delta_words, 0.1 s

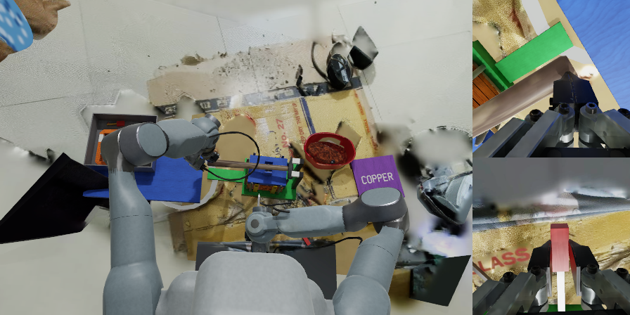R 95 1395 157, 1 100 0, -100 1 7, 16. L -88 1350 452, 1 100 2, -81 0 59, 0. Camera 1518, 1 95 33, 100 -1 0

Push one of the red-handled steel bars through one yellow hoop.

R left 14 up 6 away 16 cw 2 close 16 L left 2 down 10 near 13 tipnear 1
